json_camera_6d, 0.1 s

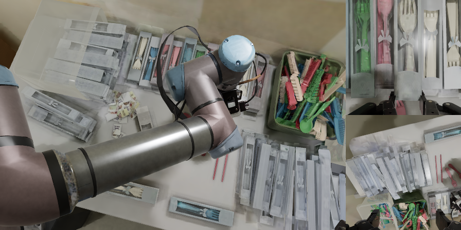R 310 198 418, 18 -15 97, -89 -45 9, 87. L 134 -51 843, -1 27 96, 97 23 -6, 38. Camera 856, 0 -27 -96
{"right": {"position": [0.310, 0.198, 0.418], "rotation": [-0.424, 0.881, 0.212, -0.889, -0.449, 0.091], "gripper": 0.087}, "left": {"position": [0.134, -0.051, 0.843], "rotation": [0.242, -0.934, 0.263, 0.970, 0.234, -0.060], "gripper": 0.038}}

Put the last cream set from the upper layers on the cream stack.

{"right": {"position": [0.310, 0.198, 0.418], "rotation": [-0.424, 0.881, 0.212, -0.889, -0.449, 0.091], "gripper": 0.087}, "left": {"position": [0.094, -0.042, 0.779], "rotation": [0.293, -0.920, 0.259, 0.956, 0.284, -0.074], "gripper": 0.027}}
